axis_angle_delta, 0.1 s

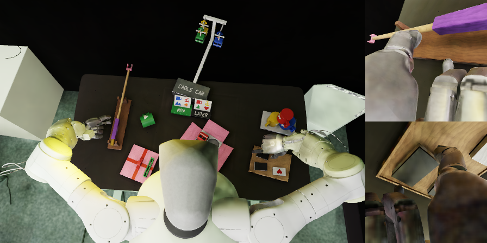R 326 -362 34, 0 0 -100, -34 -94 -1, 66, tips -40 -58 204, -37 -134 204, -15 -76 100, 4 -80 92, 22 -87 79. L 453 394 62, 43 -87 -23, -8 22 -97, 48, tips -39 77 197, -37 134 197, -12 79 98, 5 80 91, 25 86 80. Camera 5 4 1310, 34 2 -94, 4 -100 -1

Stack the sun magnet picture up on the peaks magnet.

right position: 0.1 0.0 -0.4; rotation: 0.46 0.36 -0.81 0.2; gripper: 6.9; thumb: 0.0 0.0 0.0; index: 0.0 0.0 0.0
left gripper: 5.0; thumb: 0.0 0.1 0.0; index: 0.0 -0.1 0.0
